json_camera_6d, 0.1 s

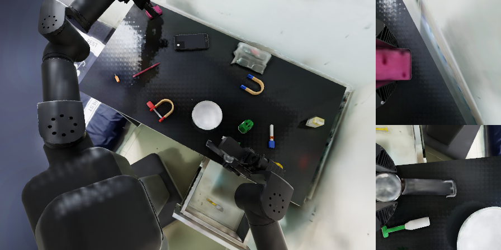R 163 131 766, -24 5 97, 57 -80 18, 43. L -161 -535 911, 35 -2 94, 55 81 -19, 47. Camera 808, 0 -21 -98
{"right": {"position": [0.163, 0.131, 0.766], "rotation": [-0.783, -0.600, -0.166, 0.573, -0.798, 0.184], "gripper": 0.043}, "left": {"position": [-0.161, -0.535, 0.911], "rotation": [0.758, -0.579, -0.301, 0.549, 0.815, -0.187], "gripper": 0.047}}

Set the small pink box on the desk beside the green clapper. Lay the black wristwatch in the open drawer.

{"right": {"position": [0.164, 0.149, 0.741], "rotation": [-0.777, -0.608, -0.162, 0.588, -0.794, 0.156], "gripper": 0.000}, "left": {"position": [-0.150, -0.520, 0.877], "rotation": [0.771, -0.549, -0.322, 0.507, 0.836, -0.209], "gripper": 0.003}}
